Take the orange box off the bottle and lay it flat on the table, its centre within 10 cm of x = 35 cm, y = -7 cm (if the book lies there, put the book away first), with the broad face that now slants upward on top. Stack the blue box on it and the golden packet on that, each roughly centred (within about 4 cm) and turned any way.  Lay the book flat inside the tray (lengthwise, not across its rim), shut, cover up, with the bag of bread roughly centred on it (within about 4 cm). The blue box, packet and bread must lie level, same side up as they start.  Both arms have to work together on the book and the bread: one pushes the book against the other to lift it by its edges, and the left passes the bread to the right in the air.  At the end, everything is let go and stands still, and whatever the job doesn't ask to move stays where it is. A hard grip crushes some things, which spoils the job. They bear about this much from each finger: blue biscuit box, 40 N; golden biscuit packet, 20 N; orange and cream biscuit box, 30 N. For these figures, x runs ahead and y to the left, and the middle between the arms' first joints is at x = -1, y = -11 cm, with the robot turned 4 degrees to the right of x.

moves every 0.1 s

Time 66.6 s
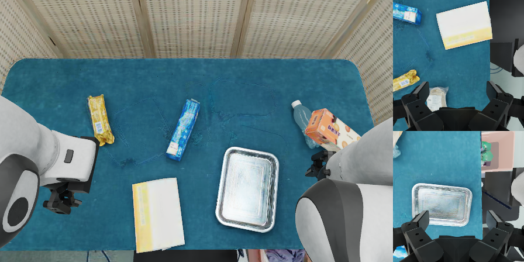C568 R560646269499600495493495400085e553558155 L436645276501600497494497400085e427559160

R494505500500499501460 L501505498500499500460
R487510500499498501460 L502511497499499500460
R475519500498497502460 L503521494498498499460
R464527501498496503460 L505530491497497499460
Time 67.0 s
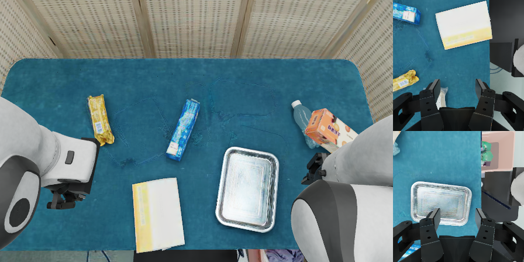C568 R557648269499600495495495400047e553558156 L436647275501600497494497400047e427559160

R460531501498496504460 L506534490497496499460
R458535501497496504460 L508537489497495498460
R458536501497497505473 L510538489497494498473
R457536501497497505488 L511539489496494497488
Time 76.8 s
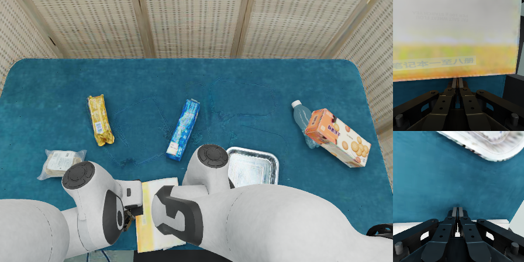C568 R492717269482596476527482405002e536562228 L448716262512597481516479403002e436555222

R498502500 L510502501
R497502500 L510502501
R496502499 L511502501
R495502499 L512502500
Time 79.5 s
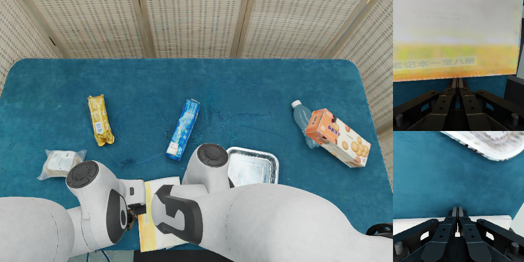C568 R491717270482596477526482405002e536562228 L449717262512597481517479404002e437555222

R485461496 L514466502
R486449493 L514454502
R487442491 L515445503
R488438489 L516439504502503499499
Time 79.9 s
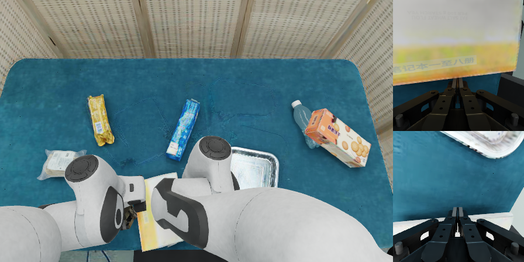C568 R491709273480595477526483405002e538559223 L450711263512597479518477404002e435553216

R490446485 L519445505503503499499
R492456481499499498499 L522453506503503499499
R497469478499500497499 L527464509503503500499
R500479477498500497499 L532473511503504501499
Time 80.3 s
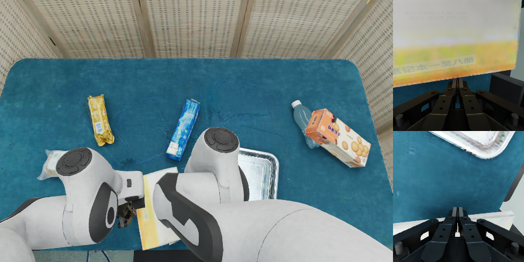C568 R492699274480596479525484404002e542555215 L452702264513597479517477404002e432551205

R506485478498501497499 L539479514502505501499
R511487480498502497499 L545481518502506501499
R517487483498502498499 L553483521502507500499
R521485485498502498499 L558485523501507500499
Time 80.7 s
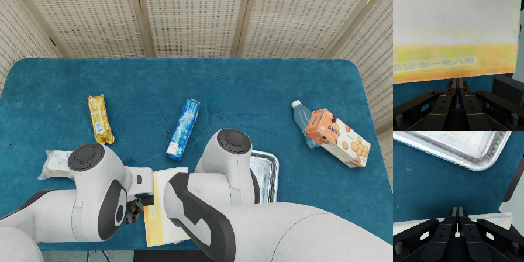C568 R500700274480596479519483403002e544555214 L458700267512597481513479403002e434551205

R524484488499502499499 L562488523500507500499
R525483489499502499499 L565491522499507500499
R525483490499502499499 L567492521499507500499
R524482491499502499499 L567493520499507501499
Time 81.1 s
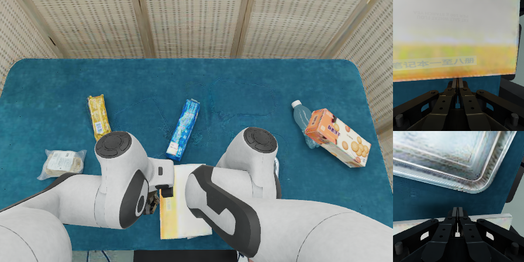C568 R512700276479596481513483402002e547554213 L470699273511597480508479402002e437552211

R524482491499501499499 L567493519500507501499
R523482492498501500499 L567492519500507501499
R522482492498501500499 L567492519500508500499
R521482492498502500499 L567491519500508500499
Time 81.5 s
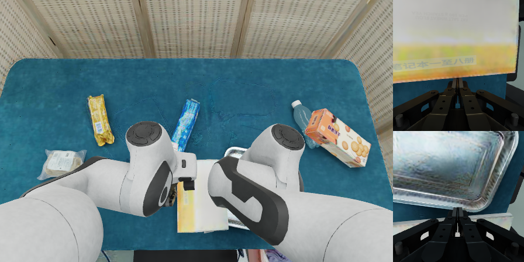C568 R525700279478596482508484402002e550554212 L483699278509597479502479402002e441554218

R521482492498502500499 L568491519500508501499
R520482492498502500499 L568492519501507501499
R520483492497501500499 L568492519501507501499
R519483493497501500499 L568492518501507500499
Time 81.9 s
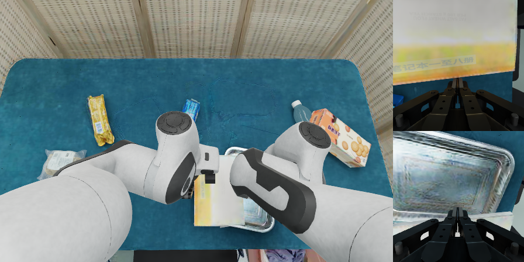C568 R538700282478596485501484401002e553554213 L495700282508597478496478403002e445557225

R518483495497502500499 L568492518501507500499
R518484497497502501499 L567492518501507500499
R516489497497502501499 L565495517502507500499
R515495497496501501499 L563499516502507500499
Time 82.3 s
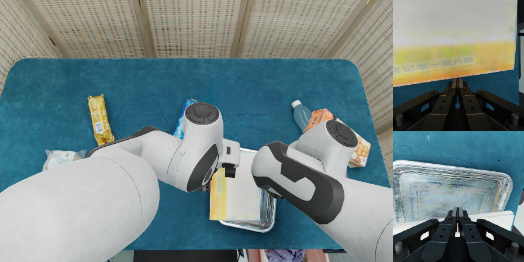C568 R550699285477596487496486401002e555554213 L508700287506597477490477403002e450561231

R512505496496501501499 L557505513502506500499
R507512495495500501499 L551509510502505500499
R499512494495499501499 L542506508502504500499
R495512494496499501499 L535504507502503500499
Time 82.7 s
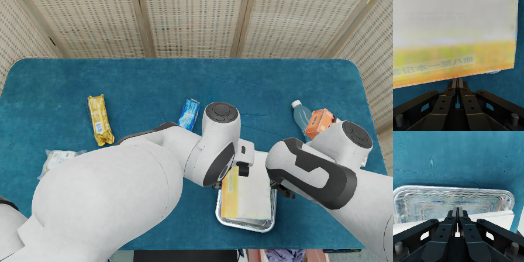C568 R558703285477596487493485401002e557555217 L516706288505597475485476404002e455566237

R492510495496499501499 L530501507503502500499
R491508495497499502499 L528498507504502500499
R489503495497499502499 L525495507504502500499
R489501495498500503499 L522494507504502500499
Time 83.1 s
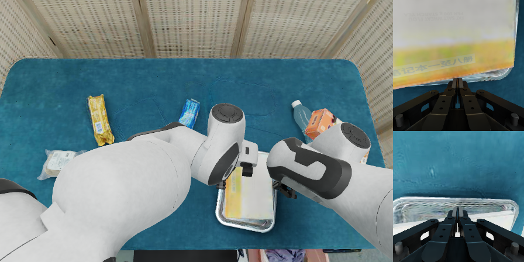C568 R561708285478596486493484402002e558557222 L519709288505596474484475404002e457569240

R488499495498500503499 L520494507505502500499
R488498495498500503499 L518494506505502500499
R487497494498500503499 L516493506505501500499
R487496494498501503499 L515492506504501500499
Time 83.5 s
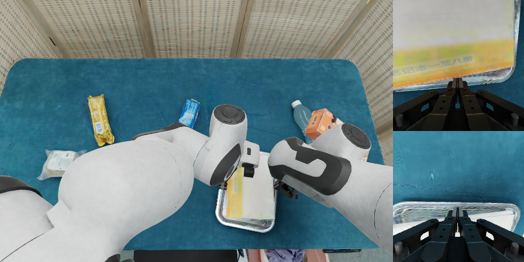C568 R562709285478596485493483402002e558558224 L520710288505596474483475405002e458570241

R487495494498501503499 L513492506504501500499
R487494494 L511491507504501500499
R488493494 L509491507504501500499
R488493493 L507491507504501500499
R489493493 L506491507504501500499
R489493493 L506491507504501500499
R489493493 L506491507504501500499
R489493493 L506491507504501500499
R489493493 L506491507504501500499
R488493493 L506491506504501500499
R488493493 L506491506504501500499
R488493493 L505491506504501500499
R488493493 L505491506504501500499
R488493493 L505491506504501500499
R488493493 L505491506504501500499
R488493493 L505491506504501500499
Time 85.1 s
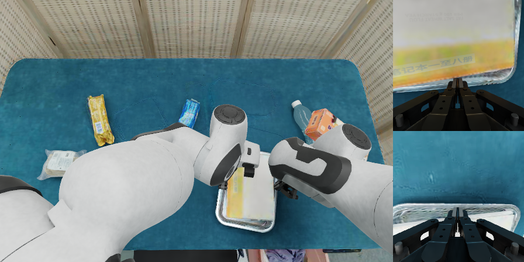C568 R563710285477596485492483402002e558558224 L520710289505597475483476404002e458570241

R488493493 L505491506504501500499
R488493493 L505491506504501500499
R488493493 L505491506504501500499
R488493492 L505492506504502500499
R487494491499501502499 L505492506504503500499
R485495489499504502499 L505493507504505500499
R483497487499505502499 L505495507504507500499
R482498485499506502499 L504496508504508500499
R481498483499507502499 L505496508504509500499
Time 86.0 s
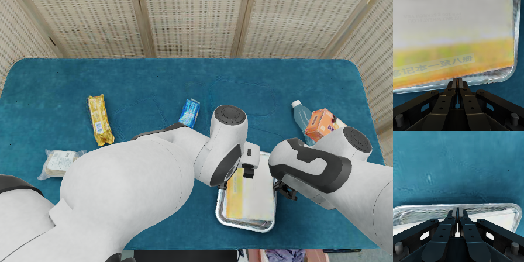C568 R562710284476596487488483402002e558558224 L520710288504597475480476405002e458570241

R481497484498506502499 L505495509504508500499
R482496486498504502499 L505494509504507500499
R485494488498503502499 L504493509504505500499
R487493490499502501499 L502492509503504500499
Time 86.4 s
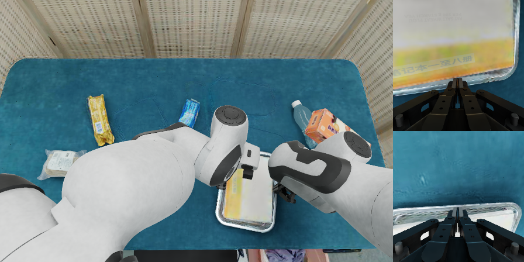C568 R562711283476596487486483403002e558558225 L520711289504597475477476406002e458570241

R491492489 L497492510503504500499
R496491488 L493491511503504500499
R499490488 L489490511503504500499
R503489487 L485490511503503500499
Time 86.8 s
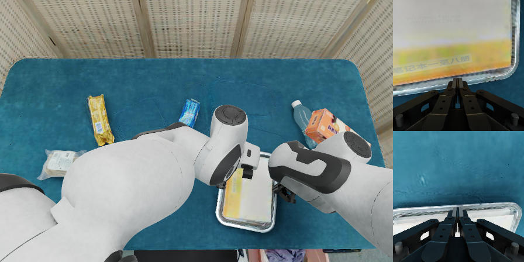C568 R562711283476596487486483403002e558558224 L520711289504597475476477406002e458570241

R506486486 L482486511503503501499
R509482486 L479483510503502501499
R510472486 L478474509503502502499
R509463485 L478464508502502502499
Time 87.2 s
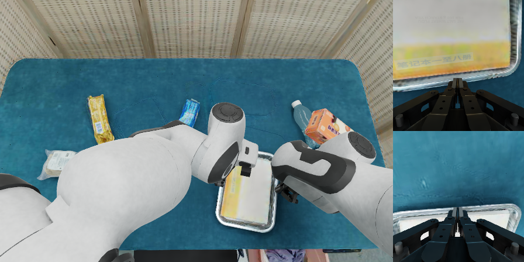C568 R564710283475596487484483403002e559557223 L519709291505597476476478406002e457570241

R507449485 L476451505502502502499
R506438484 L474440503502502502499
R505433487497499499499 L462435502502502500499
R505431490495497497499 L449435501502501499499
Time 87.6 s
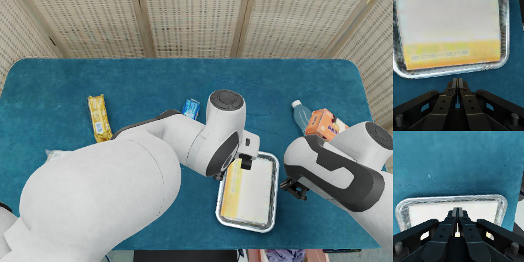C568 R564697284474596487487483402002e559554213 L517697294506597477475479405002e453564235

R506443495493494495499 L439445499502499498499
R509456499492492493499 L433455497501498498499
R510469502490491492499 L432463495501498497499
R509480499491493492499 L445473493
